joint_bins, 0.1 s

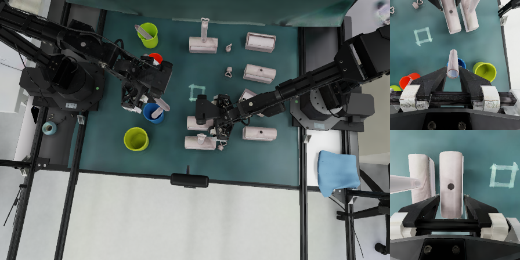R joints 20 8 28 -16 33 29, -116 -56 75, -1 41 -91, 100 3 1, 45. L joints -14 -16 22 0 62 -1, -88 123 228, -10 -36 -93, -97 24 1, 20. Camera -315 -9 901, 20 1 -98, 8 -100 1

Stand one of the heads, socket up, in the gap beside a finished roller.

128 128 128 128 128 128 0 128 128 128 128 128 128 0
